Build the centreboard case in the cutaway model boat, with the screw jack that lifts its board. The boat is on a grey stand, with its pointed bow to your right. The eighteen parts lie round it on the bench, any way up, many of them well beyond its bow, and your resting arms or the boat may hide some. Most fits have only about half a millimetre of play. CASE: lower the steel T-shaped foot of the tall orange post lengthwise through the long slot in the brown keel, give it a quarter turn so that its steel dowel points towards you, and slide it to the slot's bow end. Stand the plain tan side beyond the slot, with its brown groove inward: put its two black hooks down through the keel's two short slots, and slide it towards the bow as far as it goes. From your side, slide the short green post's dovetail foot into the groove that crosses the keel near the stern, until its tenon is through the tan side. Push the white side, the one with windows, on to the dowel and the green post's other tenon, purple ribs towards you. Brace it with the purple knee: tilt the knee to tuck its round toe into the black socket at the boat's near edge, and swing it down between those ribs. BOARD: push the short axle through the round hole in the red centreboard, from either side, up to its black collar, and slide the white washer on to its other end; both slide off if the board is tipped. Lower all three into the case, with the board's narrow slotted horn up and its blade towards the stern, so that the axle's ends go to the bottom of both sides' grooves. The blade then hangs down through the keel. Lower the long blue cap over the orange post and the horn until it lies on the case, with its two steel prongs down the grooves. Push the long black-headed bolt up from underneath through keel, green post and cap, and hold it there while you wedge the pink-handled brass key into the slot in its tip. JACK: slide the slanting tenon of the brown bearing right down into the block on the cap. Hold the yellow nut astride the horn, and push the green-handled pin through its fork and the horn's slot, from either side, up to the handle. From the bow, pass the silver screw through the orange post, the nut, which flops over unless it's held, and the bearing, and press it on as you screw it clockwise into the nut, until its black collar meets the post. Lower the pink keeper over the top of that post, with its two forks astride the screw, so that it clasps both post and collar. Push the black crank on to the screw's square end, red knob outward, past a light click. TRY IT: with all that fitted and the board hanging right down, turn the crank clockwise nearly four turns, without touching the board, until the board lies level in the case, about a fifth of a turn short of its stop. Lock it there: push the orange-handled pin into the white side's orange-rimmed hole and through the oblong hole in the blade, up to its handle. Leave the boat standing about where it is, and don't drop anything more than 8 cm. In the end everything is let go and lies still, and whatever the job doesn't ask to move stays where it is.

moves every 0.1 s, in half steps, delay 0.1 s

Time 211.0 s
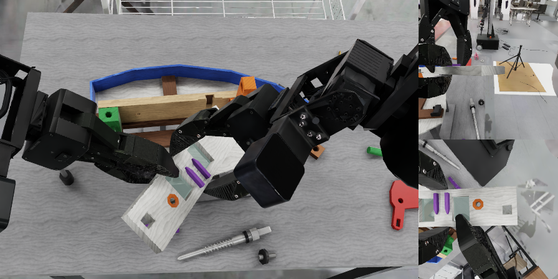C565 R504641298442581493433456559060e618598262 L501635294581558489442581493013e389607250

hold
hold
hold
R500500500500500500514
R500500500500500500514
R500500500500500500513
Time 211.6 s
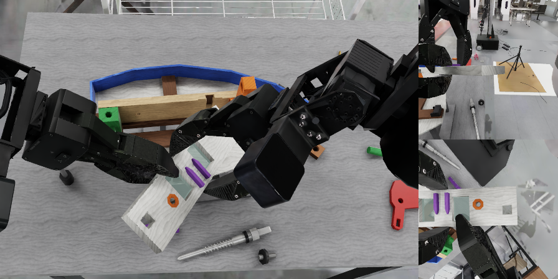C565 R504641298442581493432456559064e618598262 L501635294581558489442581494013e389607250

R500500500500500500506
hold
hold
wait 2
R506492501
R512484502
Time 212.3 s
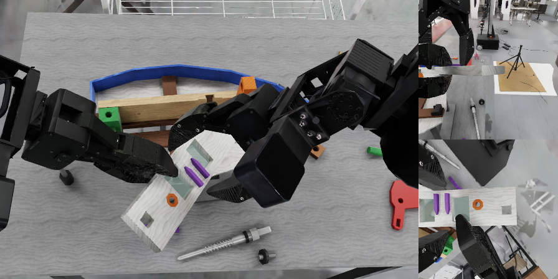C565 R504641298442581493432456559073e618598262 L501635294581558489442581493013e389607250

R522472504
R525466505
R525464505
R525466505
R515482505
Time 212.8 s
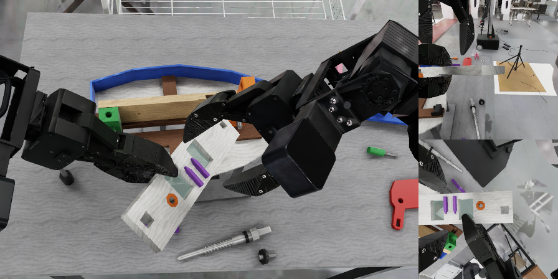C565 R509633298442581493432456559073e620595260 L501635294581558489442581493013e389607250

R505494503
hold
hold
R502486521512492500500 L500506482509504504490
R503470544524484501500 L500512461521506506490
R506464573536480501500 L500518449533510507490
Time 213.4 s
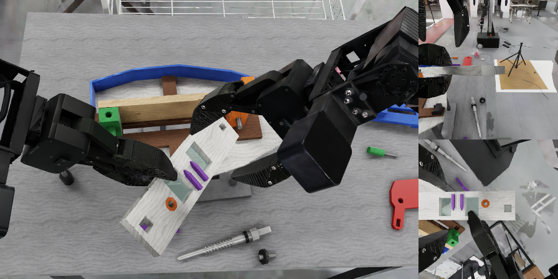C565 R511630301442581496430453553073e620594260 L500636292580560491440580498013e388607249

R506466589540480502500 L498524449539514508490
R508480602540478502500 L497528463545520509490
R508492610542478503500 L497530475551524510490
R510514612540480502500 L497530495551526510490
R511528608539480500500e458528534 L497530505551530510490
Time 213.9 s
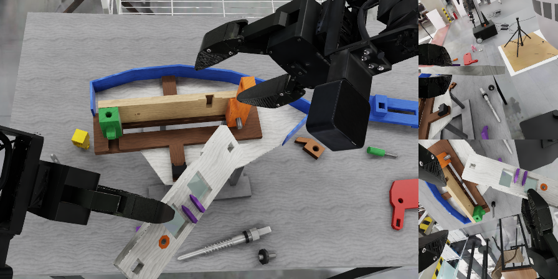C565 R512625325439578514423438516073e615595267 L500643284574567504437567539013e384606243

R511550598529484500500e454534534 L496528522549532512490e521524519
R508562591520488502500 L496526528544536513490e527528528
R509574577510496500500 L499522543540538514490
R509578565 L495524552540540516490
R507576544 L497518565537542520490
